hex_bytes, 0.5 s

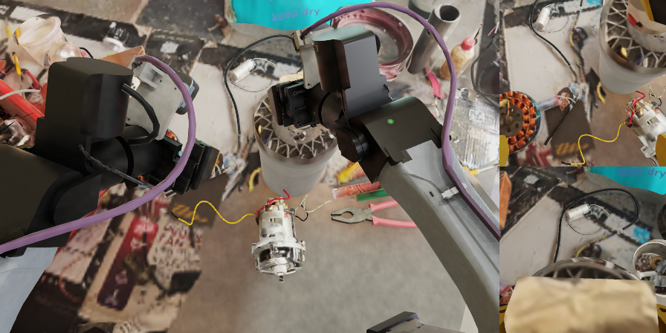R 74 511 388, -25 64 73, 95 1 31, 65. L -104 465 276, 36 70 61, 86 0 -51, 84. Camera 784, -1 90 44, 100 2 0

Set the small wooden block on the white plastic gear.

7AB7FF8468047AA7F7712800800800800800800185
